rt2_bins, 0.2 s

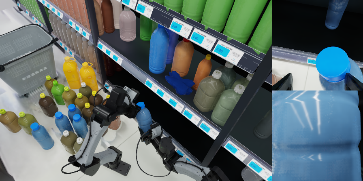R 187 112 258, 56 83 2, 83 -56 1, 75. L 195 185 390, 77 -22 -60, -22 -97 7, 63. Camera -344 -78 1197, 59 28 -75, 42 -91 0

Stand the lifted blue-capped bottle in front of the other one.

0 148 122 124 123 130 117 167 127 153 117 128 118 160 95
